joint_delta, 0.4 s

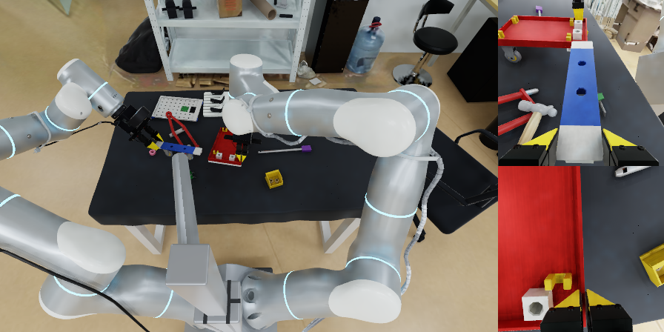R joints 56 -53 -23 104 -3 25 54, 478 -22 107, -28 4 -96, -17 -99 1, 3. L joints 34 -22 -18 102 13 16 98, 529 306 121, -28 -66 -70, -96 16 24, 36. Camera -115 -42 965, 55 -1 -84, 1 -100 2

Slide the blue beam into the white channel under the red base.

R500500500500500500499497 L513479504508501533516464
